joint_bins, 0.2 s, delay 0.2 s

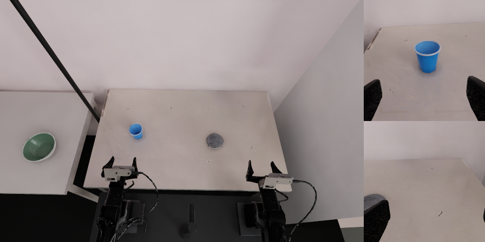R joints -2 0 2 -4 13 1, 181 -303 149, 98 -5 -19, -4 -100 2, 94. L joints -3 3 1 5 17 -7, 186 293 148, 95 -1 -31, -1 -100 -1, 94. Camera -92 43 1000, 49 0 -87, 1 -100 1

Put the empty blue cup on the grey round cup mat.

128 128 128 128 128 128 255 129 176 96 123 137 132 255
